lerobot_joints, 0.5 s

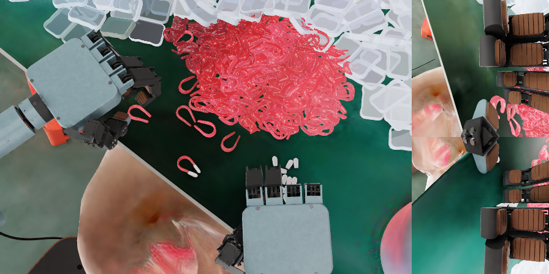R joints 132 -72 -3 55 -108 -44 -23, 460 -112 6, 15 8 -99, -95 -26 -16, 26, tips -71 -78 104, -74 -111 111, -52 -124 110, -14 -82 62, 5 -92 54. L joints -75 -111 -83 81 -144 -26 -10, 464 129 29, 12 -13 -98, 99 11 11, 17, tips -69 82 100, -72 115 108, -44 111 100, -12 82 61, 8 92 52. Camera 287 -141 756, 27 20 -94, 62 -79 1
{"right_j1.pos": 132.0, "right_j2.pos": -72.0, "right_j3.pos": -3.0, "right_j4.pos": 55.2, "right_j5.pos": -107.7, "right_j6.pos": -44.3, "right_j7.pos": -22.6, "right_grip.pos": 18, "right_thumb_x.pos": -71.3, "right_thumb_y.pos": -77.5, "right_thumb_z.pos": 103.5, "right_index_x.pos": -74.1, "right_index_y.pos": -111.2, "right_index_z.pos": 111.1, "right_middle_x.pos": -52.3, "right_middle_y.pos": -124.1, "right_middle_z.pos": 110.2, "right_ring_x.pos": -14.2, "right_ring_y.pos": -82.0, "right_ring_z.pos": 62.4, "right_little_x.pos": 5.4, "right_little_y.pos": -92.1, "right_little_z.pos": 53.5, "left_j1.pos": -75.2, "left_j2.pos": -111.4, "left_j3.pos": -83.2, "left_j4.pos": 81.1, "left_j5.pos": -144.2, "left_j6.pos": -25.6, "left_j7.pos": -9.7, "left_grip.pos": 12, "left_thumb_x.pos": -69.1, "left_thumb_y.pos": 82.1, "left_thumb_z.pos": 99.7, "left_index_x.pos": -72.2, "left_index_y.pos": 115.3, "left_index_z.pos": 108.4, "left_middle_x.pos": -44.1, "left_middle_y.pos": 110.7, "left_middle_z.pos": 99.6, "left_ring_x.pos": -12.1, "left_ring_y.pos": 82.3, "left_ring_z.pos": 61.2, "left_little_x.pos": 8.2, "left_little_y.pos": 91.5, "left_little_z.pos": 52.2}

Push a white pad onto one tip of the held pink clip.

{"right_j1.pos": 123.5, "right_j2.pos": -77.3, "right_j3.pos": 4.7, "right_j4.pos": 56.3, "right_j5.pos": -99.1, "right_j6.pos": -46.7, "right_j7.pos": -39.9, "right_grip.pos": 20, "right_thumb_x.pos": -70.6, "right_thumb_y.pos": -77.7, "right_thumb_z.pos": 103.2, "right_index_x.pos": -73.8, "right_index_y.pos": -110.5, "right_index_z.pos": 110.7, "right_middle_x.pos": -52.2, "right_middle_y.pos": -123.8, "right_middle_z.pos": 110.0, "right_ring_x.pos": -14.2, "right_ring_y.pos": -81.6, "right_ring_z.pos": 61.6, "right_little_x.pos": 5.4, "right_little_y.pos": -91.8, "right_little_z.pos": 52.8, "left_j1.pos": -75.2, "left_j2.pos": -111.4, "left_j3.pos": -83.2, "left_j4.pos": 81.1, "left_j5.pos": -144.2, "left_j6.pos": -25.6, "left_j7.pos": -9.7, "left_grip.pos": 10, "left_thumb_x.pos": -69.5, "left_thumb_y.pos": 82.1, "left_thumb_z.pos": 99.8, "left_index_x.pos": -72.2, "left_index_y.pos": 115.4, "left_index_z.pos": 108.4, "left_middle_x.pos": -44.0, "left_middle_y.pos": 110.4, "left_middle_z.pos": 99.4, "left_ring_x.pos": -12.0, "left_ring_y.pos": 82.3, "left_ring_z.pos": 61.0, "left_little_x.pos": 8.2, "left_little_y.pos": 91.7, "left_little_z.pos": 52.8}
